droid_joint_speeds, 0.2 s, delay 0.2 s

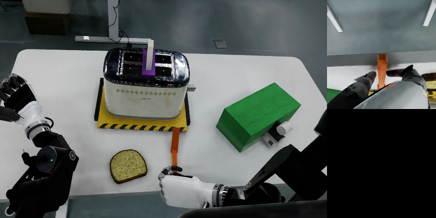R joints 83 3 -33 106 -140 25 -39, 285 49 7, 60 -6 -80, 9 100 0, 14, tips 18 133 182, 23 169 203, 3 129 154, -17 138 147, -37 148 142. L joints -20 20 -68 -69 -69 -34 -29, 467 520 177, 12 90 42, 99 -9 -10, 37, tips -25 101 198, -29 172 207, -4 124 152, 14 136 145, 32 148 139. Camera -3 196 690, 62 -16 -77, -11 -99 12

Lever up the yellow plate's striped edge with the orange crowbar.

[0.00, 0.00, 0.02, 0.00, 0.00, 0.03, -0.01, 1.00, 0.000, 0.000, 0.000, 0.000, 0.000, 0.000, 0.000, 0.000, 0.000, 0.000, 0.000, 0.000, 0.000, 0.000, 0.000, 0.11, 0.50, 0.26, 0.42, 0.59, -0.19, 0.49, 0.76, 0.000, 0.000, 0.000, 0.000, 0.000, 0.000, 0.000, 0.000, 0.000, 0.000, 0.000, 0.000, 0.000, 0.000, 0.000]
